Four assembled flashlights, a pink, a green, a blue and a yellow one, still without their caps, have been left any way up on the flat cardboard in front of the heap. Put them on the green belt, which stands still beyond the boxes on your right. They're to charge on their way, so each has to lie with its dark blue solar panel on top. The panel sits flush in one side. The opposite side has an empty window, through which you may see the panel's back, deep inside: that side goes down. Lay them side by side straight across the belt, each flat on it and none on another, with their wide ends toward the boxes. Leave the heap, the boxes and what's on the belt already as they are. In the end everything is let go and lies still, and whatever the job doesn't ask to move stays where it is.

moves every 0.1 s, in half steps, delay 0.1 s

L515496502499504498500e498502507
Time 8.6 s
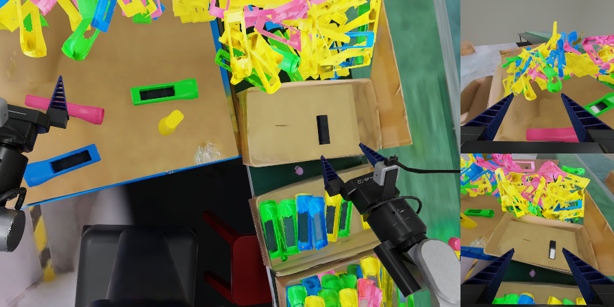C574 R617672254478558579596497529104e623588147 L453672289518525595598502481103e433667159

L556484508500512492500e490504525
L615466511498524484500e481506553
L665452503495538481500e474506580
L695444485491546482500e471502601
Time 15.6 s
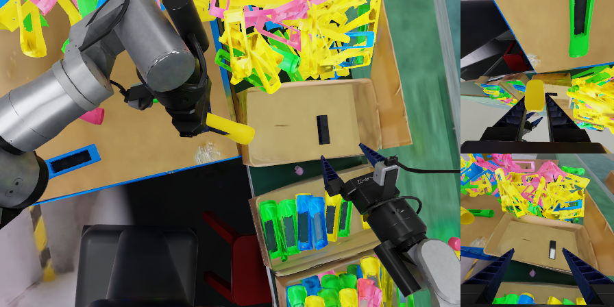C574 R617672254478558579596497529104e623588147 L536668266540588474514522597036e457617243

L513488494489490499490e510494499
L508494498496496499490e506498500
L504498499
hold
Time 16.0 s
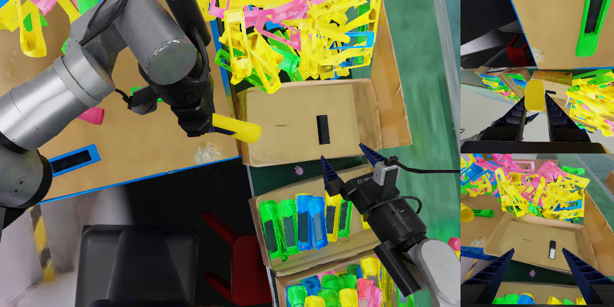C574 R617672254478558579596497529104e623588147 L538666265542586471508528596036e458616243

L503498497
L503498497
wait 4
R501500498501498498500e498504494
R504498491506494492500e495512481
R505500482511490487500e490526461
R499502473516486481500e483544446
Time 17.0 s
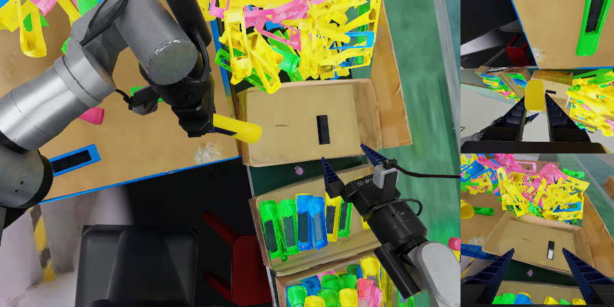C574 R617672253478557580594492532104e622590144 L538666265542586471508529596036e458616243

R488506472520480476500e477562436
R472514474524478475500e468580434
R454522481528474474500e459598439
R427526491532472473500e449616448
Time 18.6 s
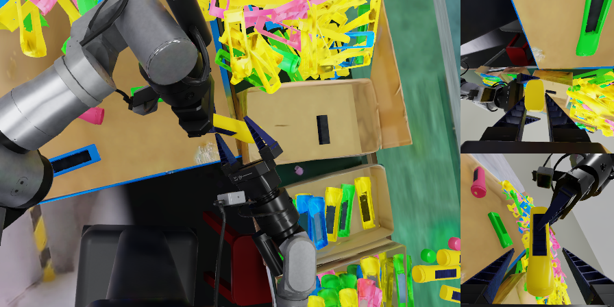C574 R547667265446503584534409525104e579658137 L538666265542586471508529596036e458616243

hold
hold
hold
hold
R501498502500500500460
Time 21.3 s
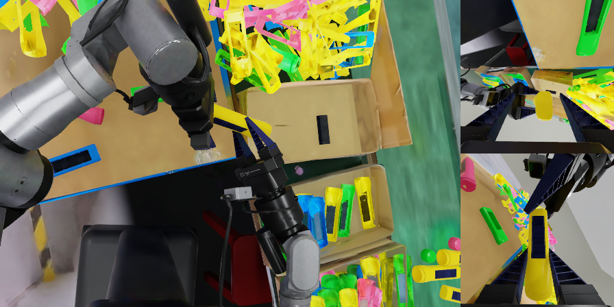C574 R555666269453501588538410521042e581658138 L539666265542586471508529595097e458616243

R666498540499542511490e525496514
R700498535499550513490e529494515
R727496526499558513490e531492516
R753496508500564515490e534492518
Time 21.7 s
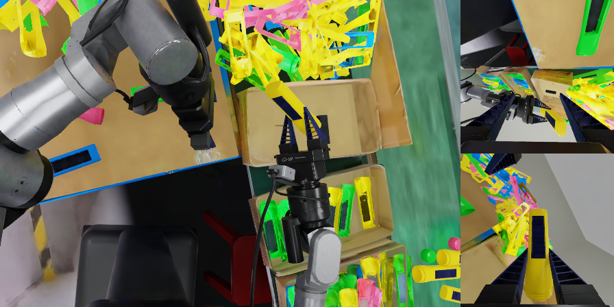C574 R590666276483498599551414507042e586657140 L539666265542586471508529595097e458616243

R771490485501568518490e536490519
R787492458499574521490e537488521
R787490429502578522490e537486523
R779494398503578526490e537484523
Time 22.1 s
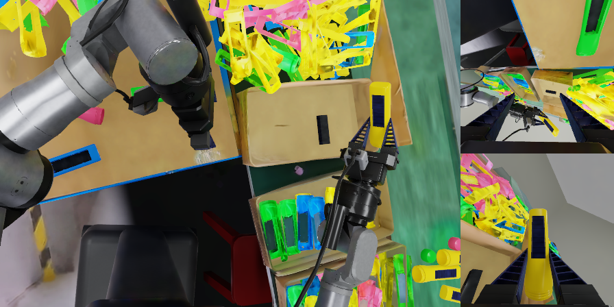C574 R646665271534500594560423479042e594655144 L539666265542586471508529595097e458616243

R763498369504578530490e537482523
R738506347505578534490e537482523
R704516333506574538490e535480524
R665528329510570543490e533478522
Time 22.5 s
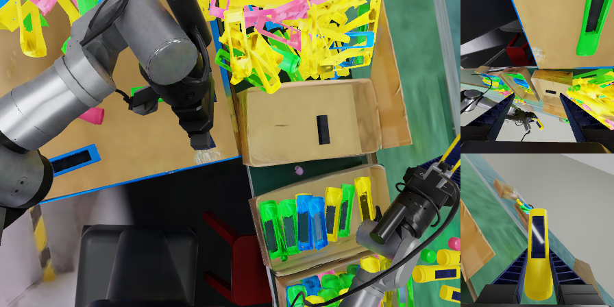C574 R697667244577512562555439444042e601651149 L539666265542586471508529595097e458616243

R627536333512566546490e533478522
R588544350515560548490e530478521
R554548369517552547490e528478519
R525552394517544549490e525478516
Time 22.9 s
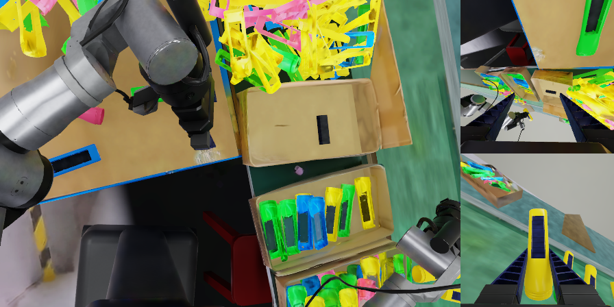C574 R720676212588539526541462417042e607647153 L539666265542586471508529595097e458616243

R502548417519536549490e523478517
R486540442520530544490e518482514
R479536460519524538490e516484512
R475528478517516533490e513486509
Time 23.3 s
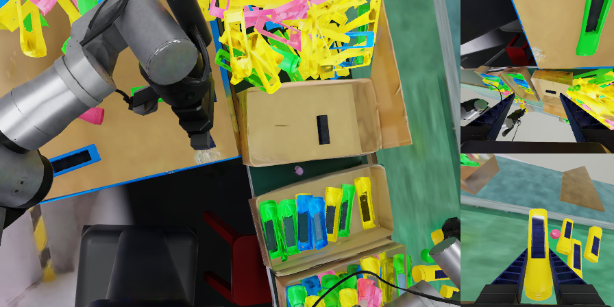C574 R719686196575565513528486405042e612643156 L539666265542586471508529595097e458616243

R475520486516512527490e510488508
R481510493512508520490e508490506
R491504498507504511490e505494505
Re502496501
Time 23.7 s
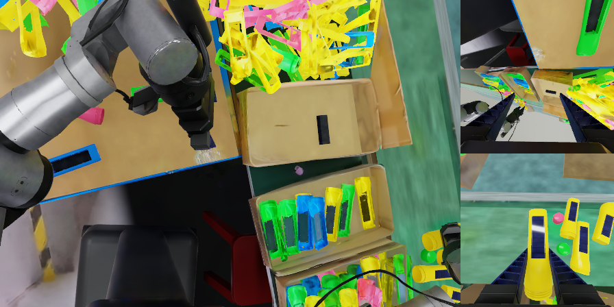C574 R714690194564576514523499403042e614640157 L539666265542586471508529595097e458616243

hold
hold
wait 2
R501512496
R500522494
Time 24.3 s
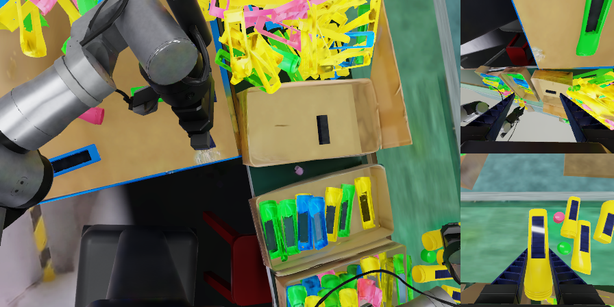C574 R714690194563576515523500403042e614640157 L539666265542586471508529595097e458616243

R498534492
R498534494498502501490
R497534495
R498524499
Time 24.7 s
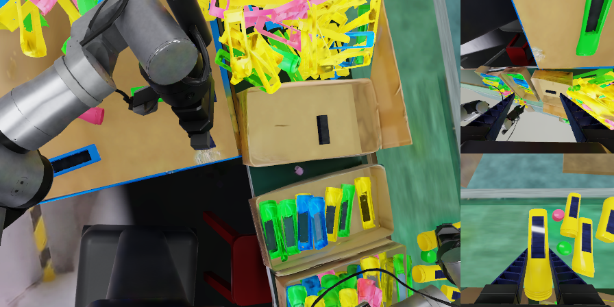C574 R715696193564576514522500402042e613641157 L539666265542586471508529595097e458616243

R498526499
R498528501
R496536499
R498534499
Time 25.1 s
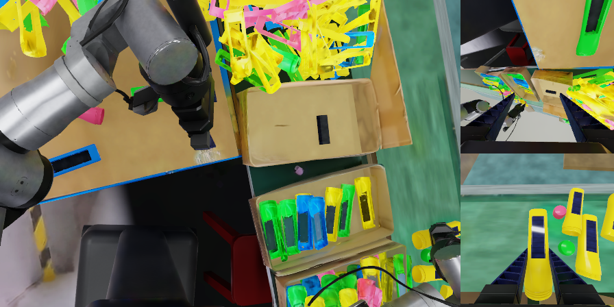C574 R715701192564576514521500402042e612643158 L539666265542586471508529595097e458616243

R498532501
R498526501
R496522499
R498520501
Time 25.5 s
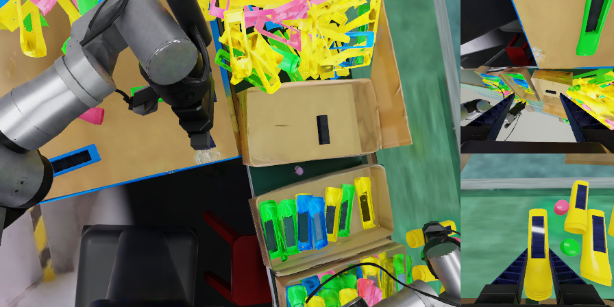C574 R715706192564576514521500402042e612644159 L539666265542586471508529595097e458616243

R498516501500502500516
R496510501501502502516
R497504503501500502513
R499504502
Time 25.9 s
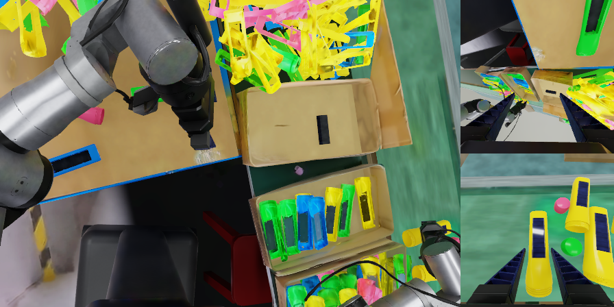C574 R715708192563576513520500402057e612644160 L539666265542586471508529595097e458616243

R499490502
R499478502
R500470500
R501468498
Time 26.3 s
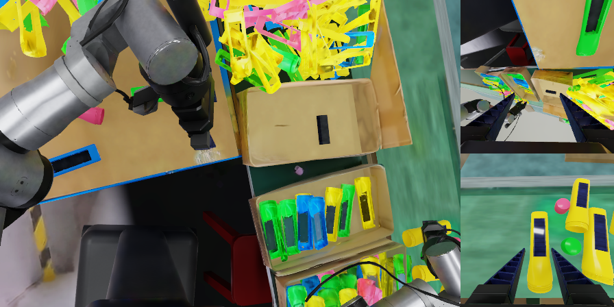C574 R714705192563577513521500402057e612643160 L539666265542586471508529595097e458616243

R502476499
R502478499501500498540
R500474500502500499540
R498472499500500500528
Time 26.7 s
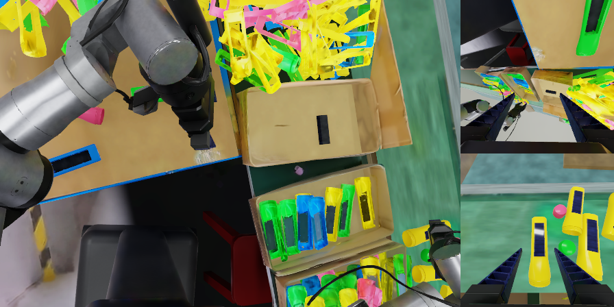C574 R714700192564576514521500402080e612643158 L539666265542586471508529595097e458616243

R499470498500500500508
R502470499
R501470498
R502468499
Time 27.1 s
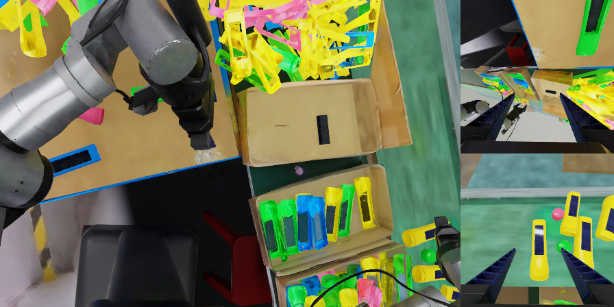C574 R714694192563576514521500402098e613641157 L539666265542586471508529595097e458616243

R502468499
R502468499
R499470498
R499482498
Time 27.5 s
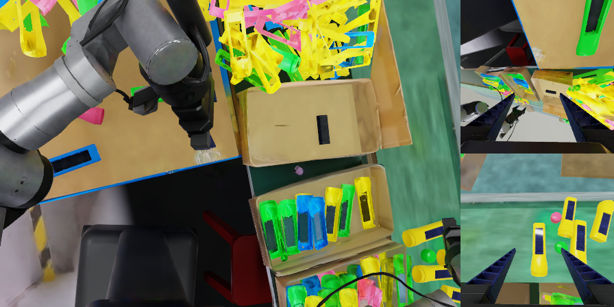C574 R714688192563576514521500402098e614640156 L539666265542586471508529595097e458616243

R500494500
hold
hold
L485522514504496507500e500500500
L450574547513486525500e494506500
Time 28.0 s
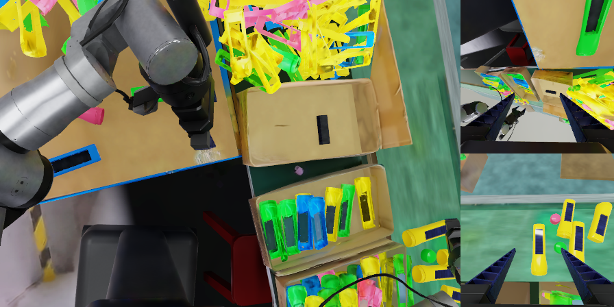C574 R714687192564576514521500402098e614639156 L538666265542586471507528596097e458616243

L401624585527476545500e485510500
L366640602533474553500e479516499
L363620593532478549500e479516499
L402576560521486534500e485510498
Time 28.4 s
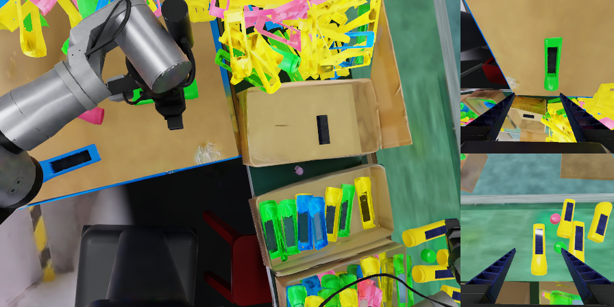C574 R714687192563576514521500402098e614639156 L519688282517598494487508599097e456618243

L455532525508494514500e492504500
L489508505
L496502501
hold
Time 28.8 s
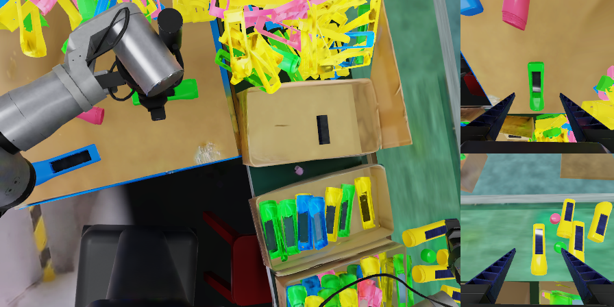C574 R714687192563576514521500402098e614639156 L510695287507600501482500598097e455619243

hold
hold
L498520499500500500466
L499538496500500500466
L498550492500500500479
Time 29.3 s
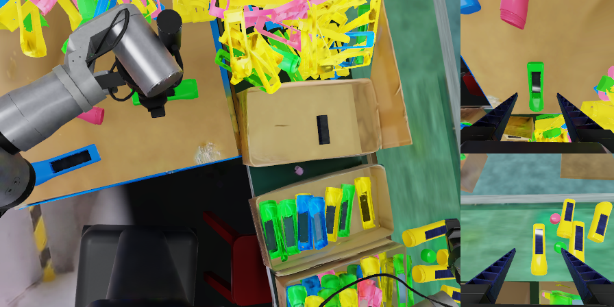C574 R714687192563576514521500402098e614639156 L510697288507600501482500598077e455620242

L500550494
L498546494
L499540496
L499530498
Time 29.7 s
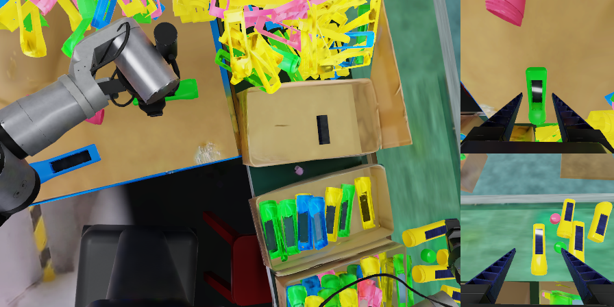C574 R714687192563576514521500402098e614639156 L510706287507600502482500598065e455624241

L499524498
L499516498501500502460
L499510498499500502460
L501504498498500501474
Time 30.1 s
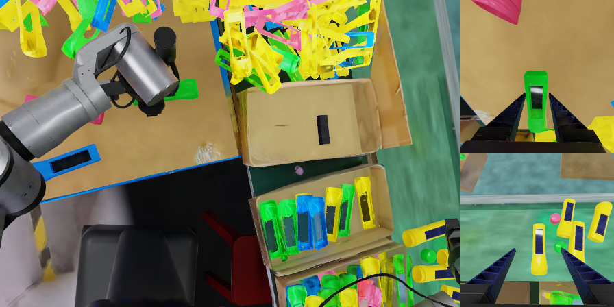C574 R714687192563576514521500402098e614639156 L510710287507600502482500598046e457626240

L500502500500500500486
L499502498500500500486
L499502498500500500486
L498482501
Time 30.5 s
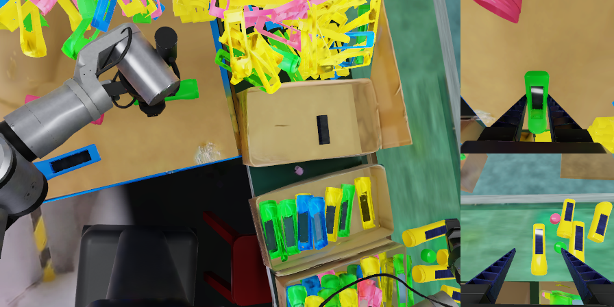C574 R714687192563576514521500402098e614639156 L510710287507600501482500598040e457626240

L498462501
L526444483496508486490
L554438461491516475490
L557450451490520472490
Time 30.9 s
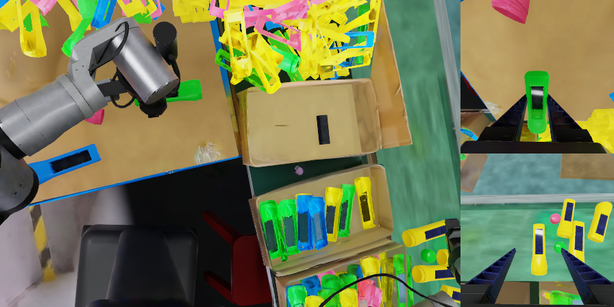C574 R714687192563576514521500402098e614639156 L513703284512599498485503599040e454624241

L553462452490520472490
L535476470493514481490
L535470470496514478490
L543462461494516471490
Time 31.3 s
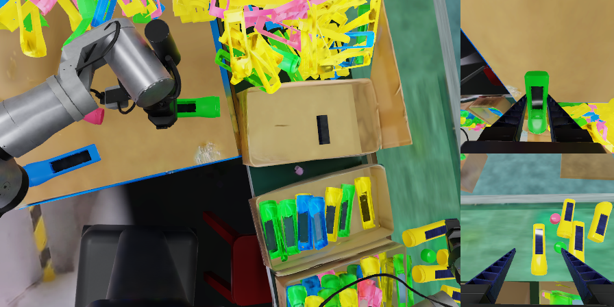C574 R714687192563576514521500402098e614639156 L522696275528596490499511599040e450625241

L547452458495518466490
L543448461497518466490
L538444465501518465490
L535442468501518465490
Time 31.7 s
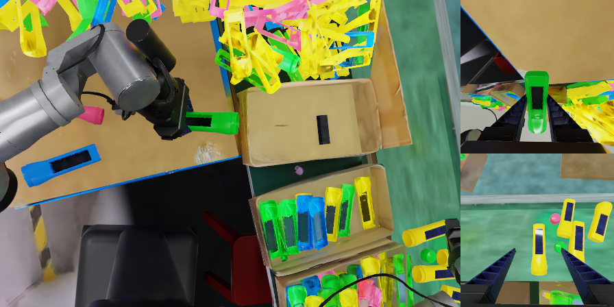C574 R714687192563576514521500402098e614639156 L531686267547586482515512598040e444628240

L528436472503516464490
L523432477505514464490
L515430479507512463490
L512428482509510462490
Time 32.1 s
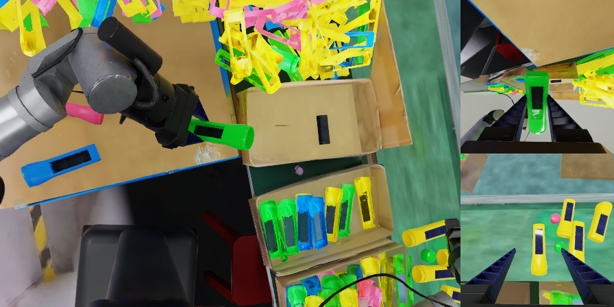C574 R714687192563576514521500402098e614639156 L537674261565572477528504596040e438632237

L504426484511510464490
L499422488513508463490
L492422492515506463490
L485424492515506465490
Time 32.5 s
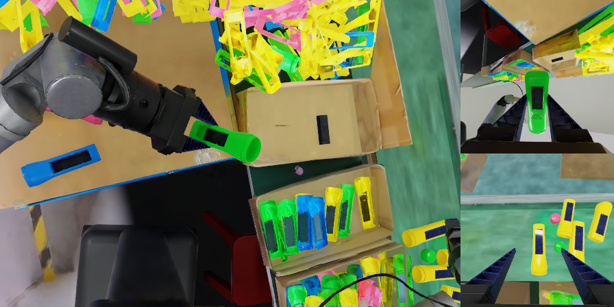C574 R714687192563576514521500402098e614639156 L537659258580555478534488593040e432636233

L490454494509504479490
L496484499502500493490
L500496500
L501496502
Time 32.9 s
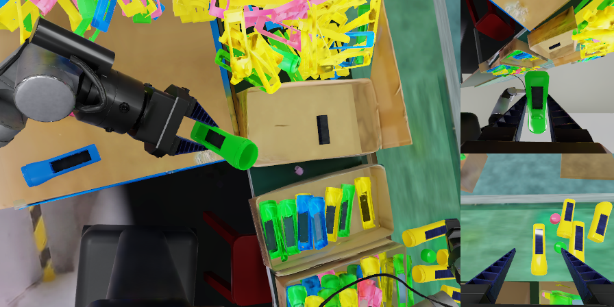C574 R714687192563576514521500402098e614639156 L536652257586546478534480592040e428639230

L501496502
L501496502
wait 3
R498500507502500501500e501500502
R487502530509500504500e501500502
R474502565518498505500e499504504
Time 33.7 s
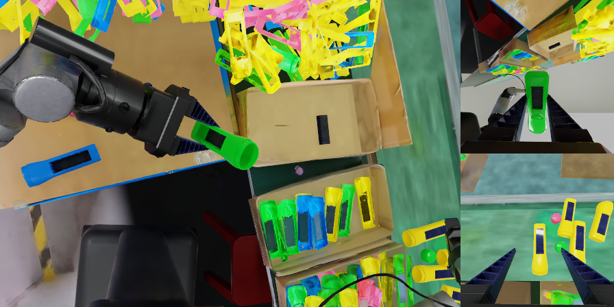C574 R714687194563576515521502402098e614639156 L536651257586546479534479592040e428639230

R456504597525494510500e497506505
R436506625533492516500e496508507
R412506644537492521500e494510510
R386502659541492528500e492512510
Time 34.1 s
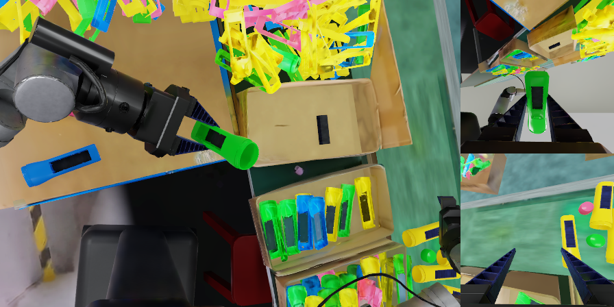C574 R703687215555577533522525406098e614640157 L536651257586546479534479592040e428639230

R355498668543488538500e493512512
R328492669544486546500e493514512
R301484659539486554500e491514513
R276476643533484561500e491514513
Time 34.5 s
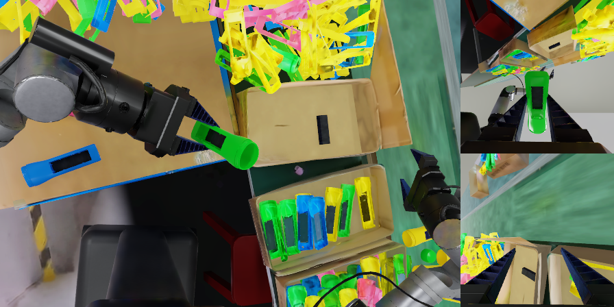C574 R672685249528575560514559420098e613643159 L536651257586546479534479592040e428639230

R255466622529480569500e489514513
R242456595522478575500e489516513
R235448563513478577500e489516511
R237436532502476578500e489514511
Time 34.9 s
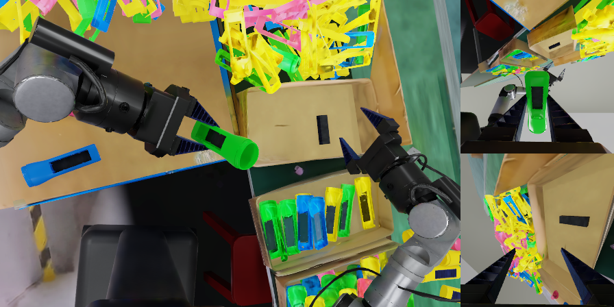C574 R621677272482564574487573433098e611645162 L536651257586546479534479592040e428639230

R248428502496472576500e489514513
R268422478491470573500e489514513
R292420459483470569500e490512511
R319422445479470562500e490510511
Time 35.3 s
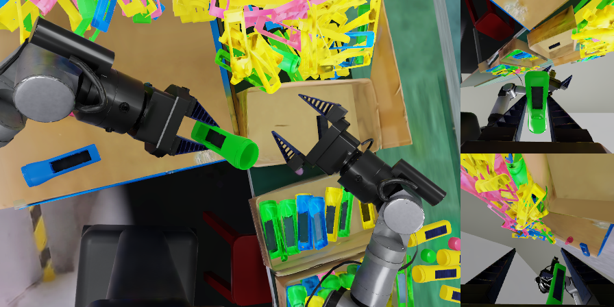C574 R572661271437545564463555425098e609648164 L536651257586546479534479592040e428639230

R347426440479472553500e492510508
R376434440479474545500e491508506
R406444444482478534500e493508506
R435458458488484524500e495506503
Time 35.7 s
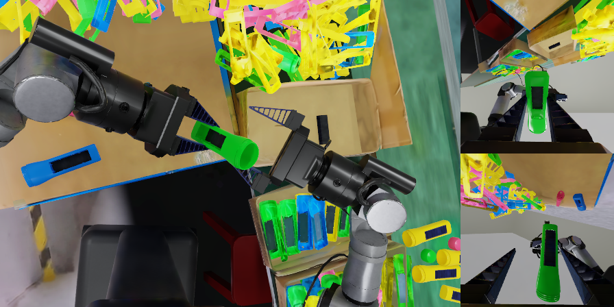C574 R543646259414526544463528412098e608649166 L536651257586546479534479592040e428639230

R462476475492490515500e497504503
R485492490496496507500e499502502
R495498497
hold
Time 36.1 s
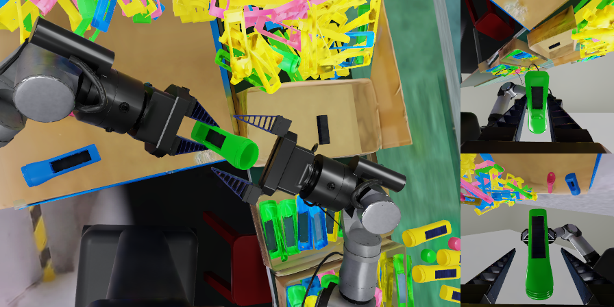C574 R537642255410520538466520408098e607650167 L536651257586546479534479592040e428639230

hold
hold
R498500501500500500461
R498500501500500500461
R498500501500500500460
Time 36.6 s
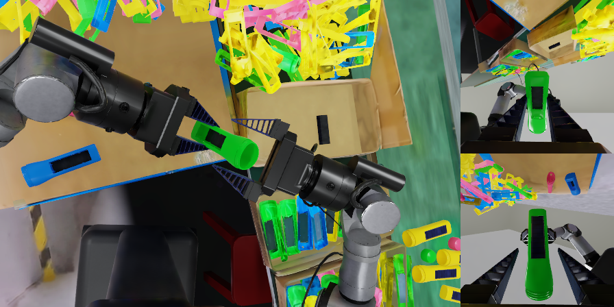C574 R536642255409519538466520408076e607650166 L536651257586546479534479592040e428639230

R498500501500500500460
R500500500500500500472
R500500500500500500484
R500500500500500500484
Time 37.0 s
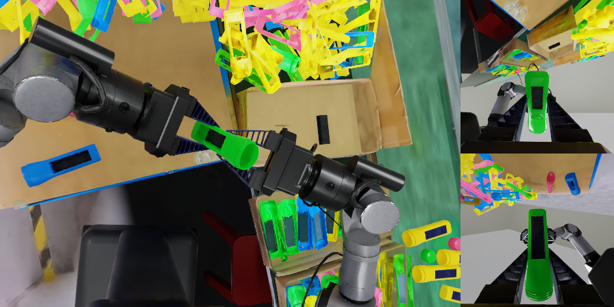C574 R536642255409519538466520408043e607650166 L536651257586546479534479592040e428639230

R500500500500500500484
L500500500500500500540
L500500500500500500540
L500500500500500500540
L500500500500500500529
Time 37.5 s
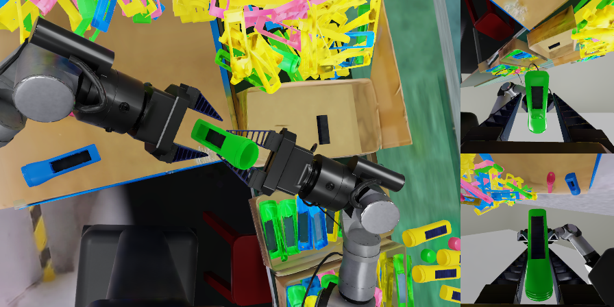C574 R536642255409520538466520408043e607650166 L536651257586546479534479592075e428639231

L500500500500500500516
L500500500500500500506
hold
hold
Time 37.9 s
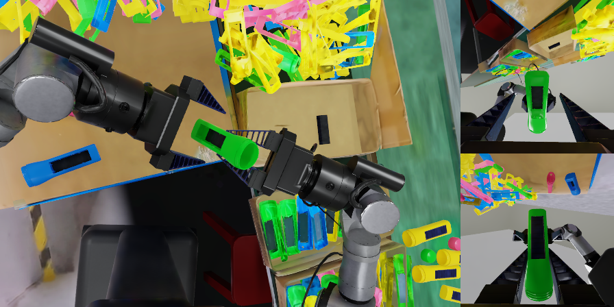C574 R536642255409520538466520408043e607649166 L536651257586546479534479592097e428639231

R523514515500506492490e506494498
R588554549503522472490e521478492
R686596584504542447490e540456485
R783614596503558427490e552436478
R695564555500538452490e534456487
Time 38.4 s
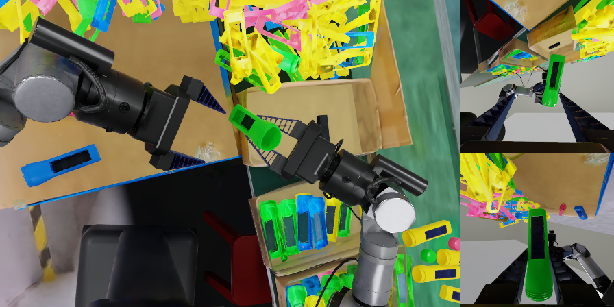C574 R562656266427541555456533417043e612644165 L536651257586546479534479592097e428639231

R731544533500538446490e534448487
R830538519499548419490e543426484
R751514509499538442490e530444490
R725482483496532447490e525446493
